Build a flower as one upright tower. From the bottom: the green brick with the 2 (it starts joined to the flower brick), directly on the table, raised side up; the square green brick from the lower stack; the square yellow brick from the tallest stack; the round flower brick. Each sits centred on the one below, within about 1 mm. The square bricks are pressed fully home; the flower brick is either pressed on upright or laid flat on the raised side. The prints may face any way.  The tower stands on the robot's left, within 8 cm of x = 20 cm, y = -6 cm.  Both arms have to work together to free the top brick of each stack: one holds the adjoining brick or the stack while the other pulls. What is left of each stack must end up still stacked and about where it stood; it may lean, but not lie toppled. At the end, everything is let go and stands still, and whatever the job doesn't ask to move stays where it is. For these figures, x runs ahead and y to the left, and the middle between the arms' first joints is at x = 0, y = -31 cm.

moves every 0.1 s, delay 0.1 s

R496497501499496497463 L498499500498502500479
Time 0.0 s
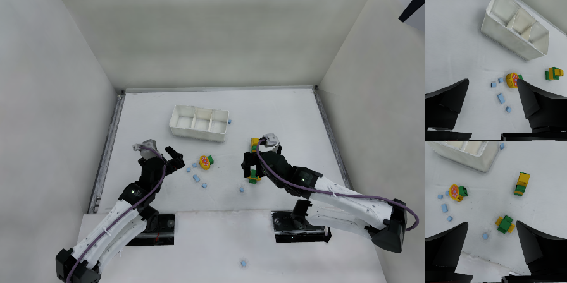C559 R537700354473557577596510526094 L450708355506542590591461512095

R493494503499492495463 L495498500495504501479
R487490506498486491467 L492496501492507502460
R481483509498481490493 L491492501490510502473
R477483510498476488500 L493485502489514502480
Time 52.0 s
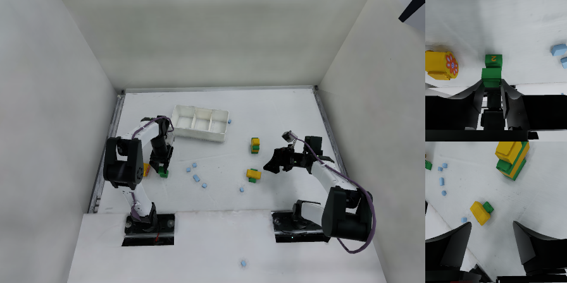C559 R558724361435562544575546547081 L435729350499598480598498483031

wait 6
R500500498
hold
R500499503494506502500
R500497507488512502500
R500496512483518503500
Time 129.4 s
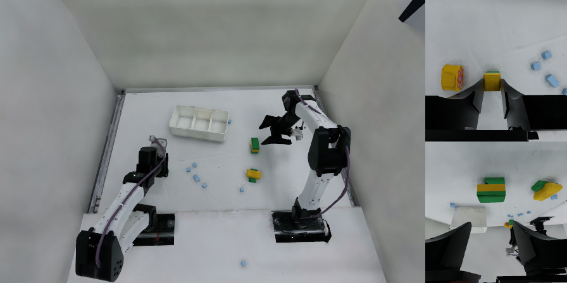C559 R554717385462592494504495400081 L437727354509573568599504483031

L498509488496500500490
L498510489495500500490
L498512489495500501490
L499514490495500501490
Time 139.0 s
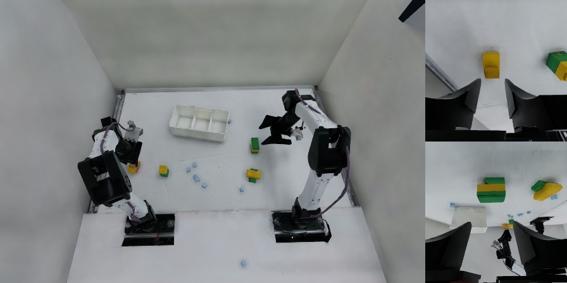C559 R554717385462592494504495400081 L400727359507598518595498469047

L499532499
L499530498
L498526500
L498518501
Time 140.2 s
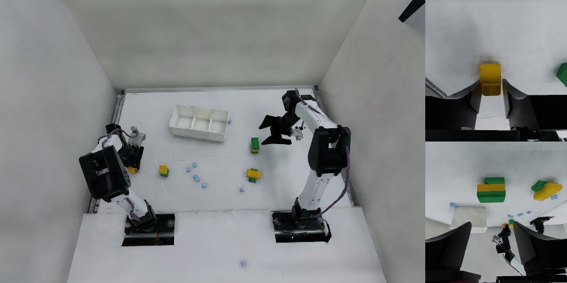C559 R554717385462592494504495400081 L400737359507598518595498469034

L499501500500499501469
L499501500500499501469
L499501500500499501469
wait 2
L499491500
L499482500
L508467498
L516452496500498501490
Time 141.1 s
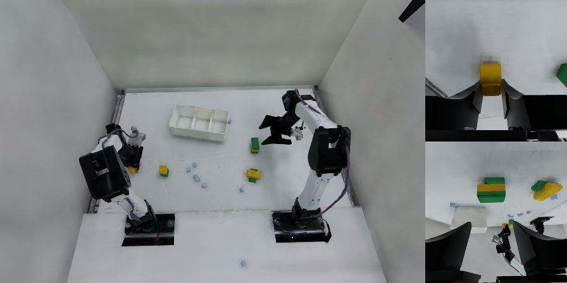C559 R554717385462592494504495400081 L400737358507598517595498470032

L533443495501496501490
L546441494501495501490
L553455488498495500490
L552467484496493499490
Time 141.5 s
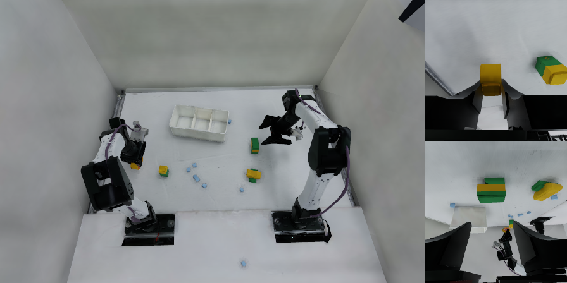C559 R554717385462592494504495400081 L411723358506598521596500471032

L544475484496492500490
L539480486497491500490
L534483487498492501490
L529486488498492501490
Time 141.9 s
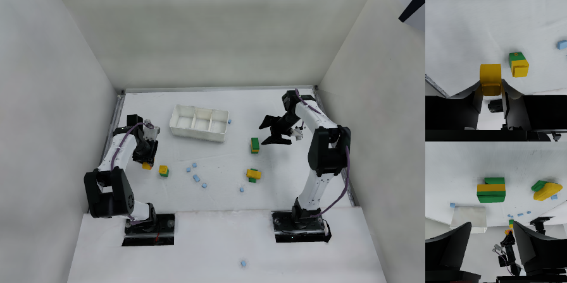C559 R554717385462592494504495400081 L423720355506598519597499475032

L523489489498493501490
L517491490498494501490
L513493491498495501490
L511494491498497502490
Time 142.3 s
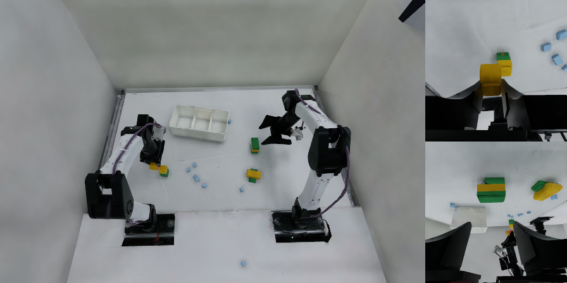C559 R554717385462592494504495400081 L431719354505598518598499480032

L511495491499498502490
L510495490
L509496490
L509496492499498501490
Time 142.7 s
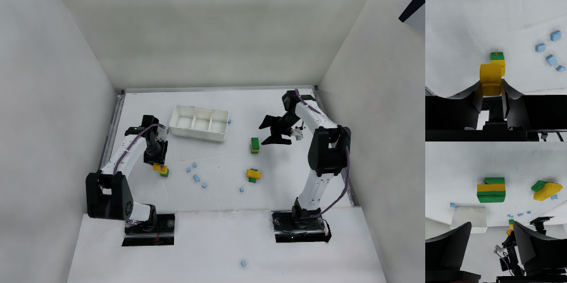C559 R554717385462592494504495400081 L434719353505598518598499481032

L507496493
L505495494
L502495495
L501494496
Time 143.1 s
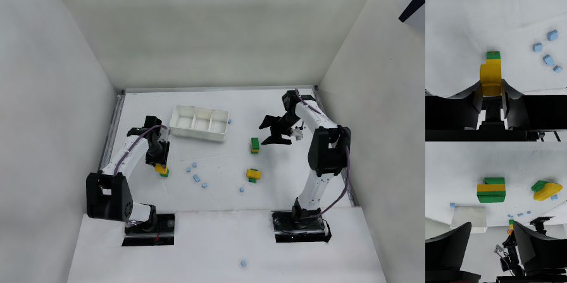C559 R554717385462592494504495400081 L436719352505598517599498483032

L501494496
L501494496
L501494496
L500495496
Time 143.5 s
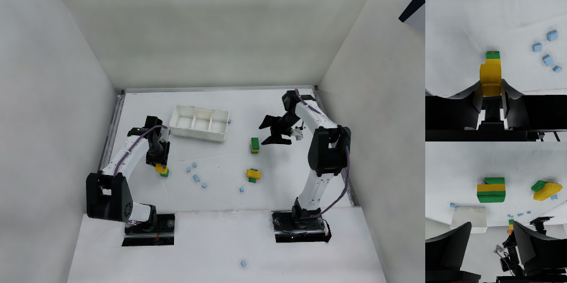C559 R554717385462592494504495400081 L436719352504598517599499483032

L500496498
L500497500
L500498501
L500498503
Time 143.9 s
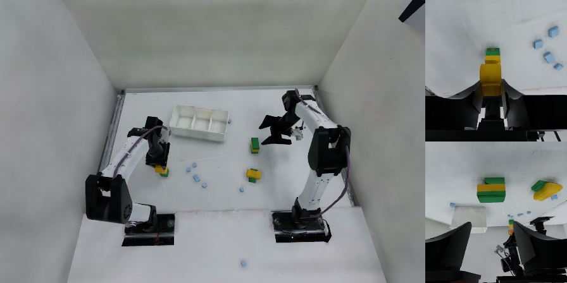C559 R554717385462592494504495400081 L436718350503599516599500483032

L500498504
L501498504
L501498504
L500499503
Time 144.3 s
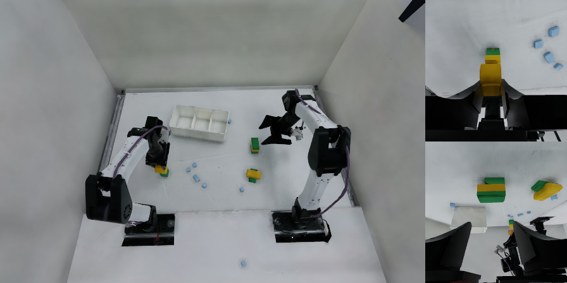C559 R554717385462592494504495400081 L436718350503599516599500483032

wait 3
L501501502
L502502504502500500490
L502505504
L502507504
L501507503
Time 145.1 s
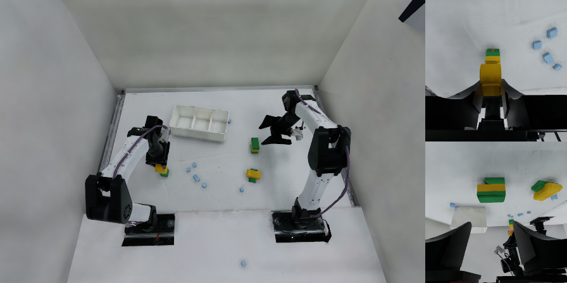C559 R554717385462592494504495400081 L437718351503598518599500483032

L501507501
L500507499
L500507499
L500507498
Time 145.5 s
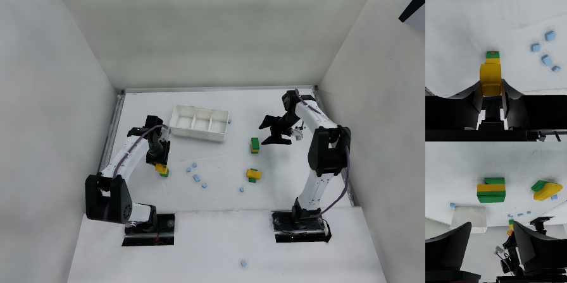C559 R554717385462592494504495400081 L437718353504598519599500483032

L500507498
L500507498
L500507497
L500504498
L500502499
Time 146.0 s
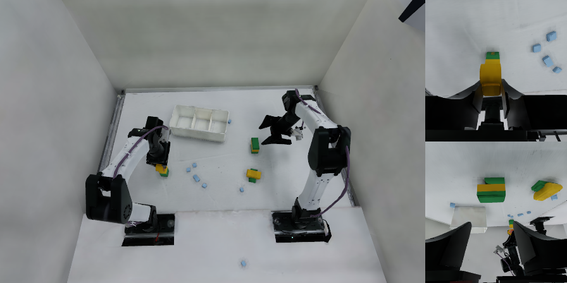C559 R554717385462592494504495400081 L437719352503598519599500483032

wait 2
L500502499
L500503498
L500503498
L500502499
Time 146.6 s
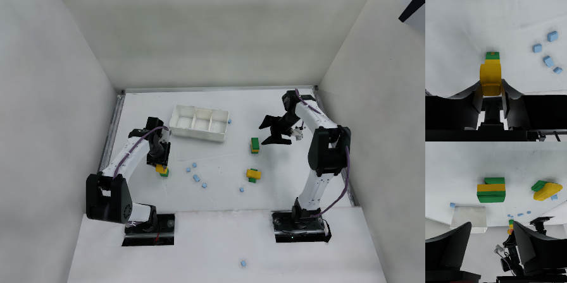C559 R554717385462592494504495400081 L437720352503598518599500483032

hold
hold
hold
hold
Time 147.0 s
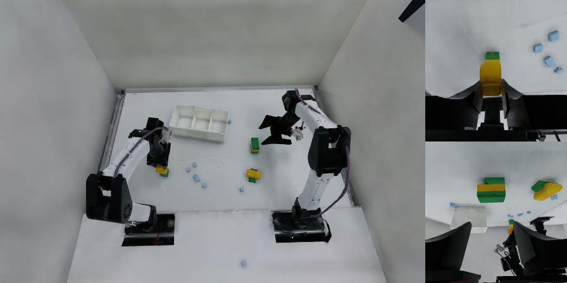C559 R554717385462592494504495400081 L437720352503598519599500483032

L500501500
L500502500
L500503500
L500503499
L500503500
L500503500
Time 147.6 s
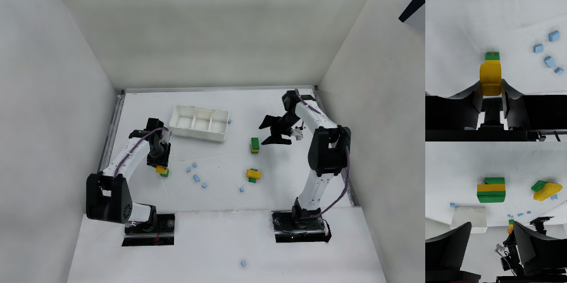C559 R554717385462592494504495400081 L437721352503598519599500483032

L500504500
L500505500
L500506500
L500507500
L500509500
L500510500
L500511500
L500513500
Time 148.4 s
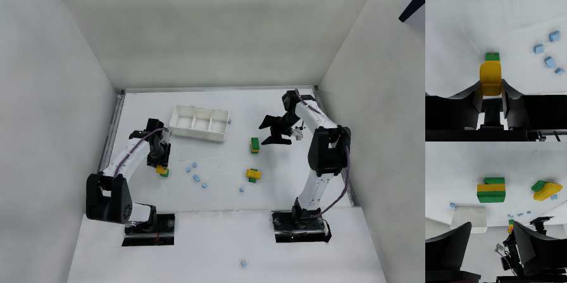C559 R554717385462592494504495400081 L437722352503598519599500483032

L500513500
L500513500
L500513500
L500513500
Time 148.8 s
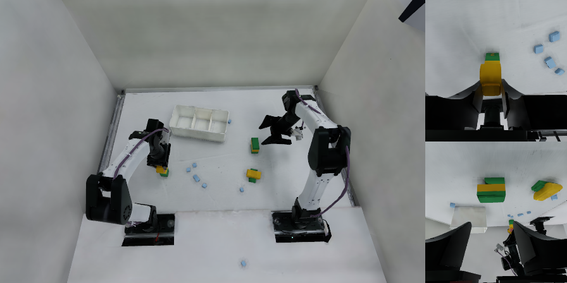C559 R554717385462592494504495400081 L437722351503598520599500483032

L500513500
L500513500
L500513500
L500513500
L500513500
L500513500
L500513500
L500513500
L500513500
L500514500
L500515500
L500517500
L500519500
L500519500
L500519500
L500518500
L500518500
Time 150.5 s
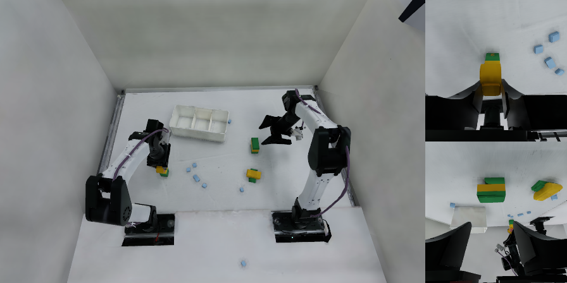C559 R554717385462592494504495400081 L437722351503598521599500483032

L500518500
L500518500
L500518500
L500518500
L500518500
L500518500
L500518500
L500518500
L500518500
L500509500
L500500500
L500497500
L500494499
L500495499
L500497499
L500497499
L500497499
L500497499
L500497499
L500497499
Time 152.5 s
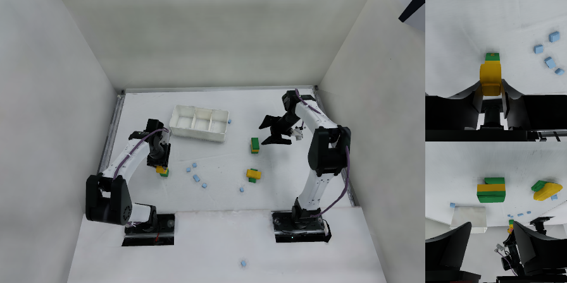C559 R554717385462592494504495400081 L437722351503598520599500483032

L500497499
L500497499
L500496501
L500497502
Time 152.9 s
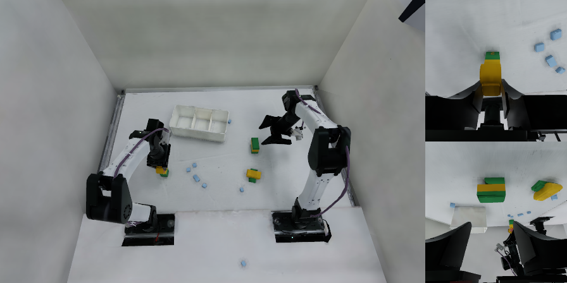C559 R554717385462592494504495400081 L437721351503598517599500483032

L501497503
L501498503
L500499502
hold
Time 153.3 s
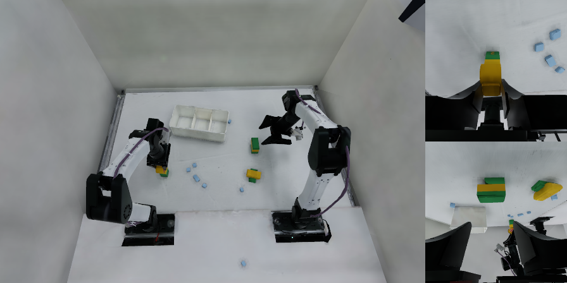C559 R554717385462592494504495400081 L437721351503598518599500483032

hold
L501500501
L501501501
L501502501
L501503501
L501504501
L500505501
L500506501
L500508500
L500510500
L500512498
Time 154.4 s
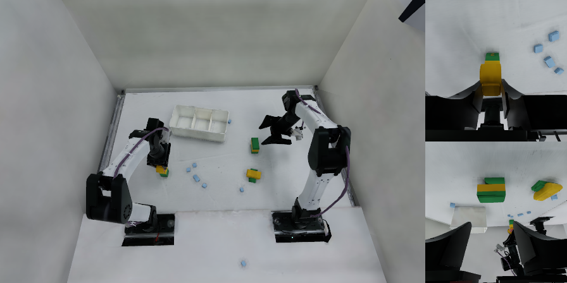C559 R554717385462592494504495400081 L437721352503598519599500483032

L500514497
L499516496
L500515496
L499517496
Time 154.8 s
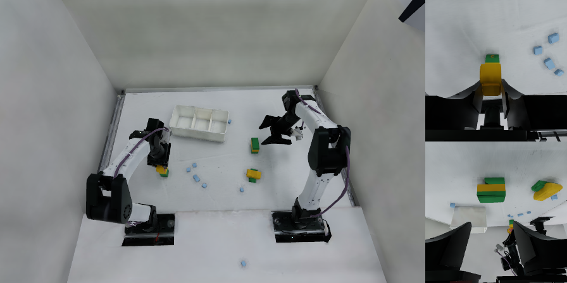C559 R554717385462592494504495400081 L437722352503598520599500483031

L499516496
L500516496
L500516496
L499516496
L499516496
L500516496
L500516496
L499516496
L499516496
L500516496
L499516496
L499516496
L499516496
L500513496
L499510496
L499508496
L499506496
L499506495
L499505495
L499505494
L499505494
L499505493
L499505493
L499505493
L499506493
L499506493
L499505493
L499505494
L500505495
L500505496
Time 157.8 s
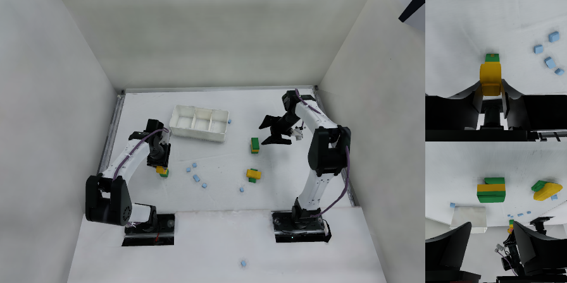C559 R554717385462592494504495400081 L437722351503598521599500483031

L500505496
L500505497
L500505497
L500505497
L500505497
L500505496
L500505496
L500505496
L500505496
L500505496
L500505495
L499505495
L499505494
L499505494497500501490
L499505493497500501490
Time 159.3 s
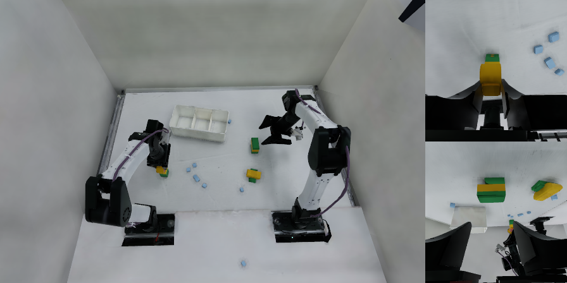C559 R554717385462592494504495400081 L437722351503598521599500483031

L499505493497500501490
L499505493497500501490
L499505494496500500490
L499505494496500500490
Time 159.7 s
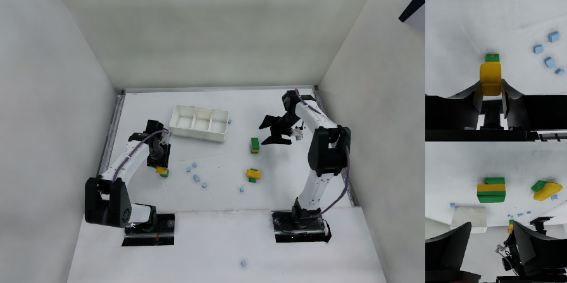C559 R554717385462592494504495400081 L437722351503598522599500483031

L499505494496500500490
L499505494496500501490
L499505494496500501490
L499505494496500501490
L499505494496500501490
L499505494496500501490
L499505494496500501490
L499505494496500500490
L499505494496500500490
L499505494496500500490
L499504494496500501490
L499503494496500501490
L499503494496500501490
L499503494496500501490
L499503494496500501490
L499503494496500501490
L499503494496500500490
L499503494496500500490
L499503494496500500490
L499503494496500501490
L499503494496500501490
L499503494496500501490
L499503494496500501490
L499503494496500501490
L499503494496500500490
L499503494496500500490
L500500495496500500490
L500497497496500501490
L499492497496500501490
L499488497496500501490
L500489498497500501490
L500490502
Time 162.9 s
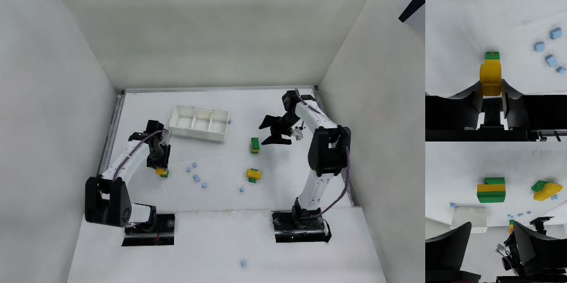C559 R554717385462592494504495400081 L437721350503598519599500483031

L501493505
L501495506
L501495506
L501495506
L501495506
L501495506
L501495506
L501495506
L501495506
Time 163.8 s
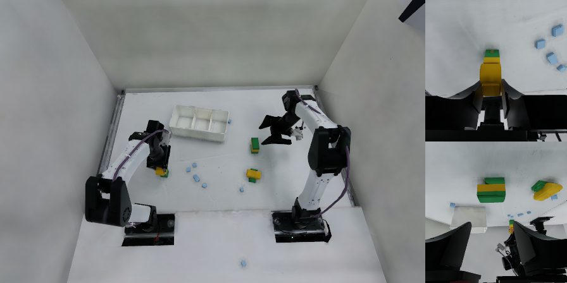C559 R554717385462592494504495400081 L437721349503598517598500483031

L501496504
L500496503
L500498501
hold
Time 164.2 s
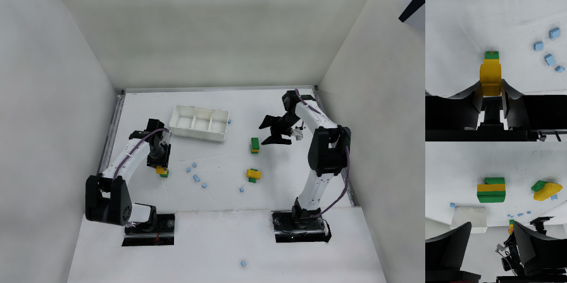C559 R554717385462592494504495400081 L437721350503598518599500483031

hold
hold
L499500500
L498501499
L498501500
L498501500
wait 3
L499502500
L500503500
L500504499
L500505500
L500506500
L500507500
L499508499
L499509499
L499510498
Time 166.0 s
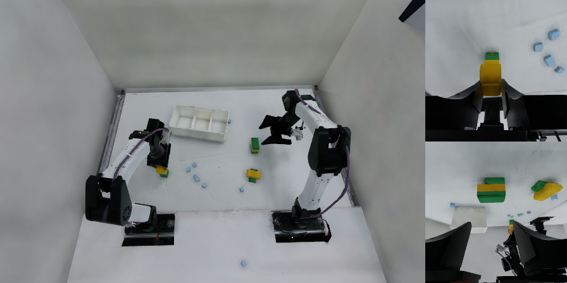C559 R554717385462592494504495400081 L437721351503598519599501483031

L499512498
L499513498
L499514497
L499514498
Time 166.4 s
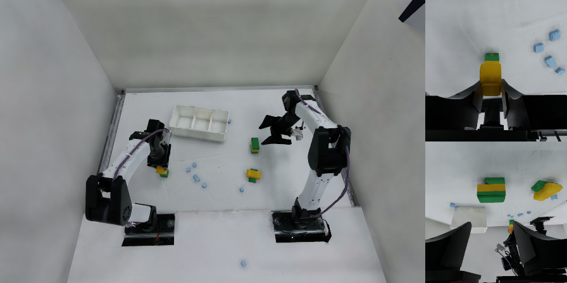C559 R554717385462592494504495400081 L437722351503598519599501483031

L499516498
L499516498
L499516498
L499516498
L499516498
L499516498
L499516498
L499516498
L499516498
L499516498
L499516498
L499516498
L499516498
L499516498
L499507498
L499497498
L499494498
L499491498
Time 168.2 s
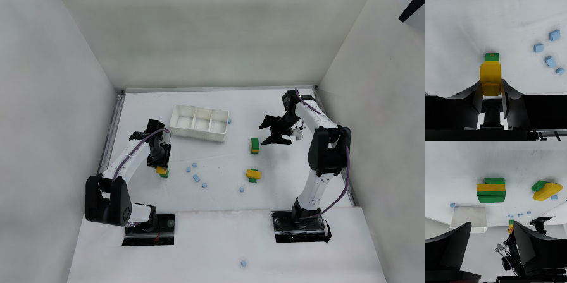C559 R554717385462592494504495400081 L437721351503598519599501483031

L499494499
L499498500
hold
hold
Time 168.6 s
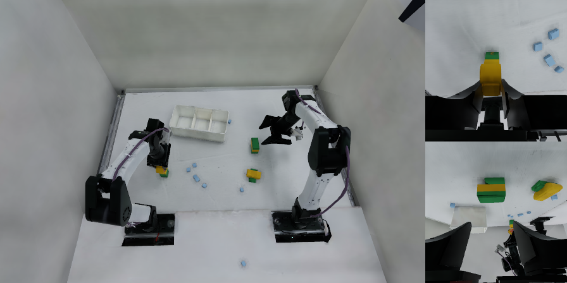C559 R554717385462592494504495400081 L437720351503598519598501483031

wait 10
L500501500
L500502500
L500503500
L500504500
L500503500
L500503500
L500503500
L500503500
L500503500
L500503500
L500503500
L500503500
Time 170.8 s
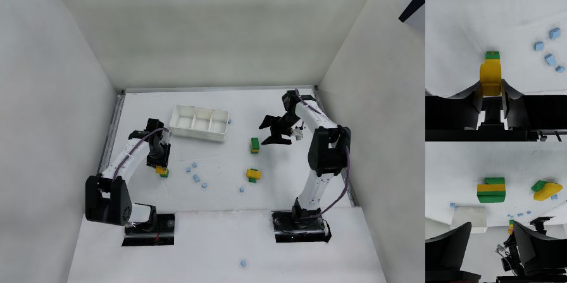C559 R554717385462592494504495400081 L437720351503598519598501482031

L500503499
L500502499
hold
hold
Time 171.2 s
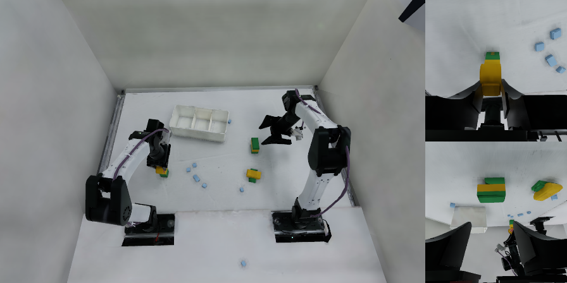C559 R554717385462592494504495400081 L437721350503598519598501482031

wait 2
L500501499499500500490
L500502499
L500503499498500500490
L500503499
L500503499498500500490
L500504499
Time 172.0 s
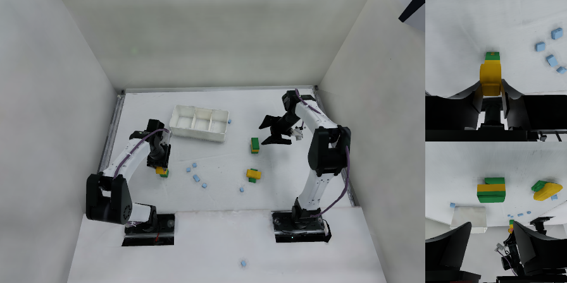C559 R554717385462592494504495400081 L437722350502598518598501483031

L499505499
L499507499
L499507499
L500508498
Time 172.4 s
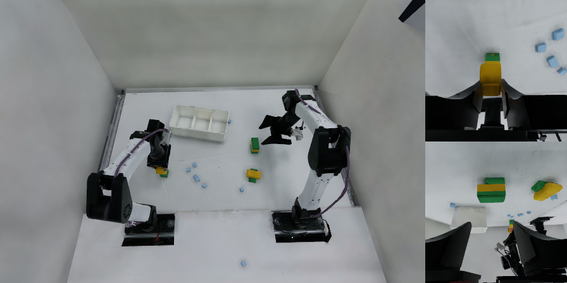C559 R554717385462592494504495400081 L437723351502598517598501483032

L500510498
L500509498
L500509499
L500509499
L500509499
L500509499
L500509499
L500509499
L500509499
L500509499
L500509499
L500509499
L500509499
L500509499
L500505499499500500521
L501501500499500500521
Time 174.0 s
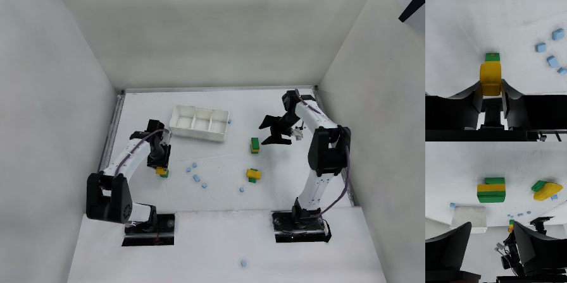C559 R554717385462592494504495400081 L437723351502598518598501483032

L501501500499500500520
L501498501
L501488501
L501478501
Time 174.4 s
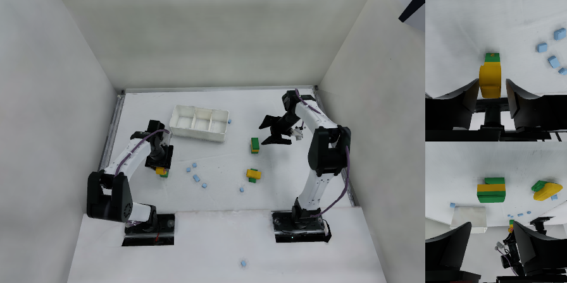C559 R554717385462592494504495400081 L437724350502599516598501483052

L500468498
L500459497
L499459488
L498461479
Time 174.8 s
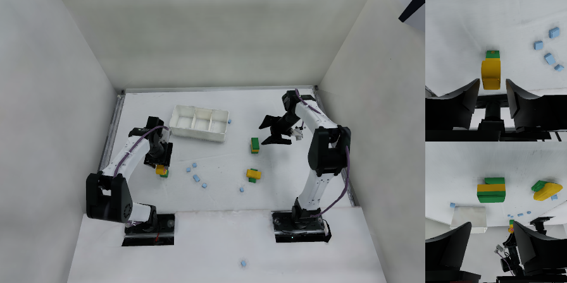C559 R554717385462592494504495400081 L437717351502599517598501483052

L498471480
L499480486
L501487493
L501490497
